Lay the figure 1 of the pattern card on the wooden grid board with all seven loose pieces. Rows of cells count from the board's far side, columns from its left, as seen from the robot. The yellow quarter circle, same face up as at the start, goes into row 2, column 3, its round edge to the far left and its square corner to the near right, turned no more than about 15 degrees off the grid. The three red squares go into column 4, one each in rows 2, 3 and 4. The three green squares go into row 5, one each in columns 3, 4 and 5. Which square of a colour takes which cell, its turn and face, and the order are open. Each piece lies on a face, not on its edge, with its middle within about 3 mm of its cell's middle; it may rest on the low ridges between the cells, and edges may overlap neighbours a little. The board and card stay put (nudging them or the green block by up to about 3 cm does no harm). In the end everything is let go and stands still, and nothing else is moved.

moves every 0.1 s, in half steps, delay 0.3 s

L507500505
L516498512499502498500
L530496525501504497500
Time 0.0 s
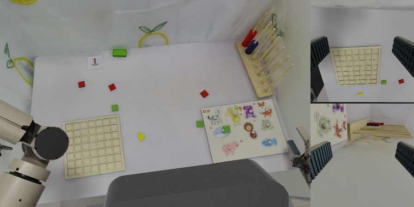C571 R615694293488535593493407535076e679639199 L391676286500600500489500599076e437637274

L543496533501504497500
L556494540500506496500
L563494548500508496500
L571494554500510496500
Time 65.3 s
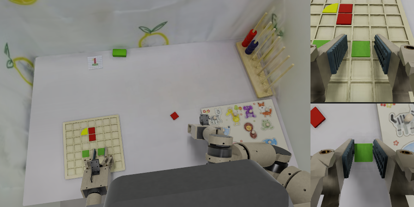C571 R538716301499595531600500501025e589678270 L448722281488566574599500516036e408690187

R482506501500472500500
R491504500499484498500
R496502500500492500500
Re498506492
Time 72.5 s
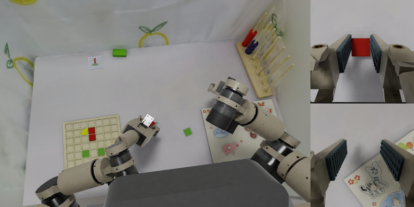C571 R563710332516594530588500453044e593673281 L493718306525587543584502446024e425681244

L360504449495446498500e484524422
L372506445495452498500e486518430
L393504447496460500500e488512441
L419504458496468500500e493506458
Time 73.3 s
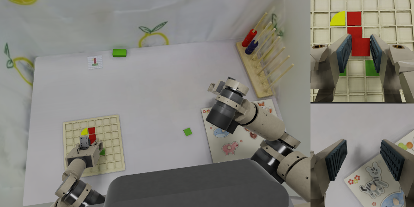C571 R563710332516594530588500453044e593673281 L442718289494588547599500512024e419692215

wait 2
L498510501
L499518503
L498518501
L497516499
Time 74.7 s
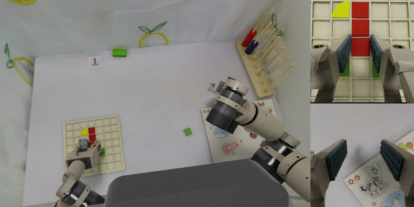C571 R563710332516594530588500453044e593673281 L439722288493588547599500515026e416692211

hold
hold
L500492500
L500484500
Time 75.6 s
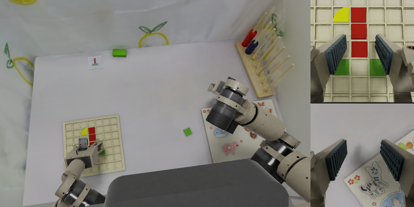C571 R563710332516594530588500453044e593673281 L440719289494588547599500514041e419692213

L573490537503532501500
L583490534500536500500
L592490534502538499500
L600494532503540501500e500480562
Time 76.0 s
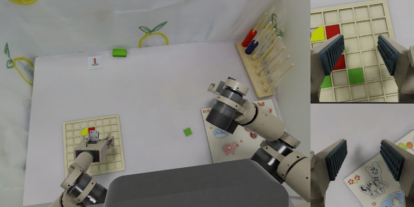C571 R563710332516594530588500453044e593673281 L453715295502588548600500496044e423690221

L605496529503544501500e497476568
L605496524503544501500
L607498516502544499500
L608500509502544499500
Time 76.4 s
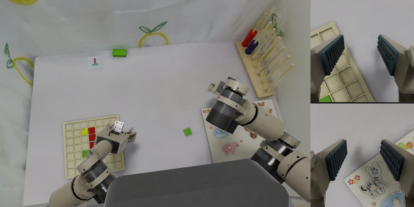C571 R563710332516594530588500453044e593673281 L474714302517587545594500465044e426686233

L608504504502544499500e508462560
L604506497502542499500e506460561
L594506496503540501500
L590508489503536501500
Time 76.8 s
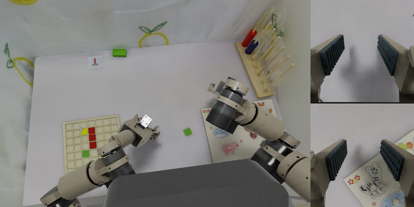C571 R563710332516594530588500453044e593673281 L496714304531587539578500438044e429681242

L582508487503532501500
L568508487500528500500e518460536
L557506487500522500500e511460537
L534504495503514501500
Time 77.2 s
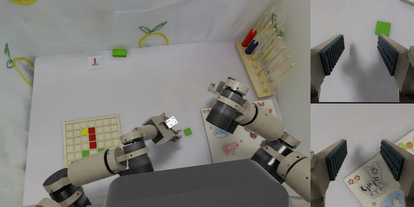C571 R563710332516594530588500453044e593673281 L521716302543586527553500415044e434672252

L522502495502510499500
L511502496
Le498490513
Le495490512
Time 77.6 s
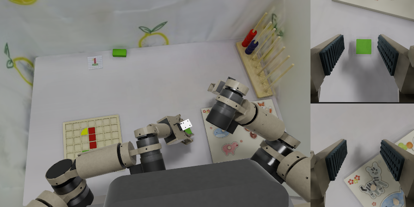C571 R563710332516594530588500453044e593673281 L531718300548586520539500408044e437666257

hold
hold
hold
hold
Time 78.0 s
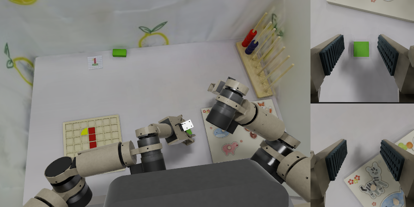C571 R563710332516594530588500453044e593673281 L532718299548586519538500408044e437665258

hold
L500512500
L502526499
L501526497
L499522498e491492512
L500514500e488486520
L497506504
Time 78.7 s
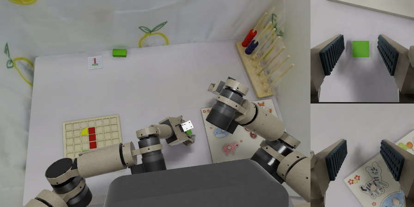C571 R563710332516594530588500453044e593673281 L533721299548585520538500408044e437665258

hold
hold
L498502501500500500475e495490512
L498502501500500500475e495490512
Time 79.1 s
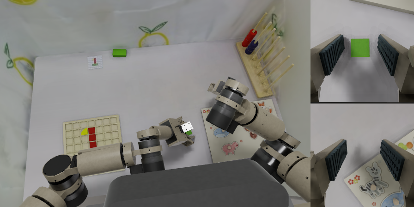C571 R563710332516594530588500453044e593673281 L533724299548586520538500408044e436664259

L498500501501500502483
L500498500500500500495
L499498498500500500495
L500498500500500500495
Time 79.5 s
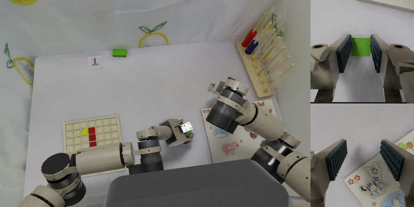C571 R563710332516594530588500453044e593673281 L532724299548586519538500408025e435663260

L500488500500500500505
L502476499
L502470499
L502466499e491472525
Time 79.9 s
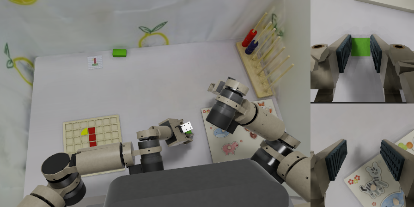C571 R563710332516594530588500453044e593673281 L532723299547586520538500408025e435663261

L502480499e492476523
L497498504
hold
hold
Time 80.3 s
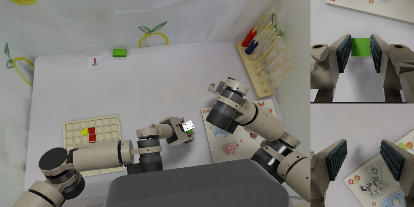C571 R563710332516594530588500453044e593673281 L533717299548586520538500408025e434659264

hold
L498498496e496500502
L492494490497504499500e492508498
L484488484496508497500e484520493
L473480481495512496500e477528488
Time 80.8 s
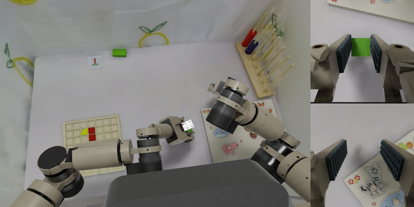C571 R563710332516594530588500453044e593673281 L532717299547586520538500407025e434659264

L460474481495514496500e474536482
L446472484497516495500e470542475
L432472489498516492500e465548469
L413476496501514493500e463550461
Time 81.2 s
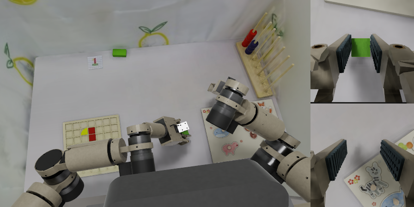C571 R563710332516594530588500453044e593673281 L529714296550586515532498405025e431663263

L394484499502512495500e461552455
L379494501502508495500e460550449
L364504498504506495500e462550443
L355514489504504500500e464546440
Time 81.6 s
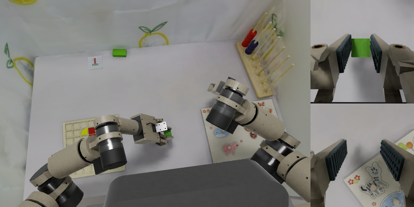C571 R563710332516594530588500453044e593673281 L509708294555583507519496402025e423674254

L353524478e467538440
L356528470502500504500e471534439
L365530463503500505500e475528443
L385528456500498504500e478522448
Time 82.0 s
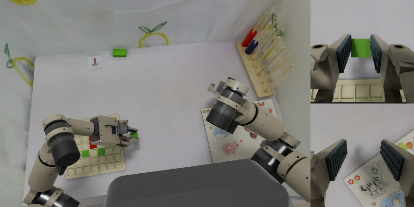C571 R563710332516594530588500453044e593673281 L478710292556583507514499401025e415685242

L406522458498498505500e482516460
L431516467e488510470
L463508482501500502500e493506483
L488502495e497502495
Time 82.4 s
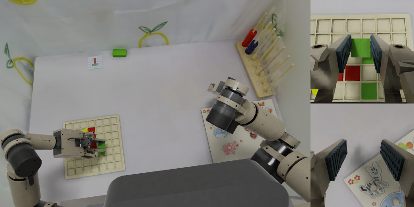C571 R563710332516594530588500453044e593673281 L452716284553585508515500401025e410690231

hold
hold
hold
hold
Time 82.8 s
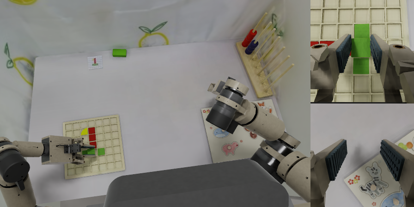C571 R563710332516594530588500453044e593673281 L442718279551586507515500401025e408692227

L504506500
L505516497
L503518496
L502516499
L502510499
L501506497
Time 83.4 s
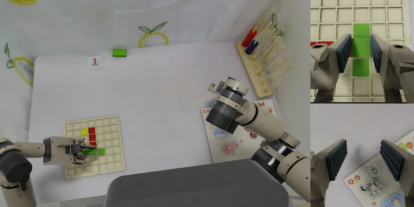C571 R563710332516594530588500453044e593673281 L443720279551586508515500401025e408692225

L500504500e486500496
Le486500499
L499502498498500501514
L502500499498500501512
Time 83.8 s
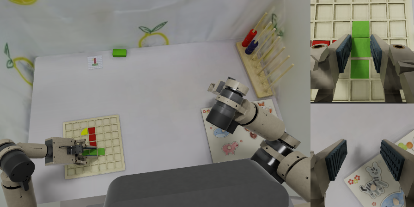C571 R563710332516594530588500453044e593673281 L443722279551586508515500401025e408693223

L501500502500500500508
hold
hold
hold
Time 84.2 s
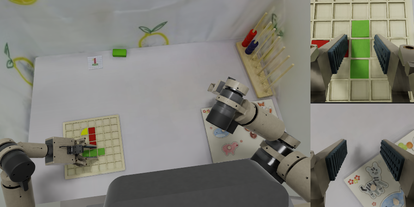C571 R563710332516594530588500453044e593673281 L443722279551586507515500401035e406693223

L500492500
L500482500
L501466511501496502540
L503454519500494504540
L507444533498490508529
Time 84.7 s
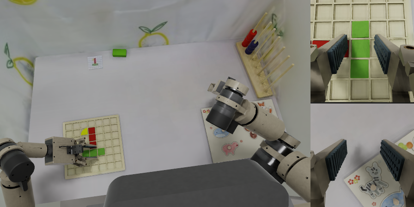C571 R563710332516594530588500453044e593673281 L443721279551586507515499401036e407692225

L509438545500488512511e500468582
L509440550500488512500e490462581
L506446547498488513500
L506458536500490509500
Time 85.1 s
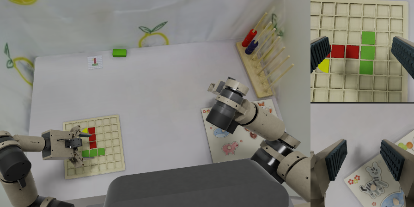C571 R563710332516594530588500453044e593673281 L443712283547588508520499402074e409689234

L505470525500494504500e483474539
L502486512e476484522
L497498504
hold
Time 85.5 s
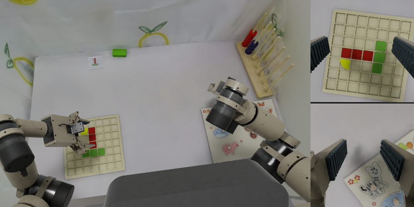C571 R563710332516594530588500453044e593673281 L445700293538592511529500404075e410681250

hold
hold
hold
hold
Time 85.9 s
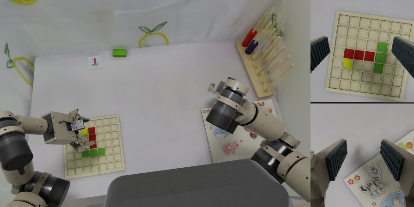C571 R563710332516594530588500453044e593673281 L445699294538592511529500404075e407680252

hold
hold
hold
hold
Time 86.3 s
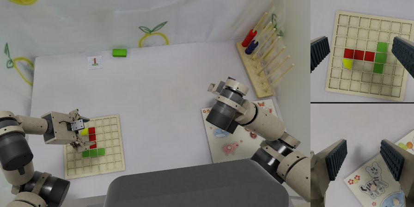C571 R563710332516594530588500453044e593673281 L445699294538592511529500404075e407680252

hold
hold
hold
hold
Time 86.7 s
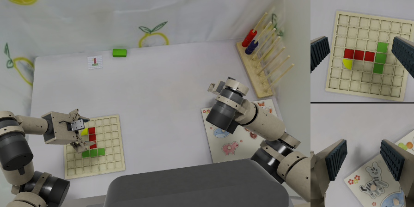C571 R563710332516594530588500453044e593673281 L445699294538592511529500404075e407680252

done
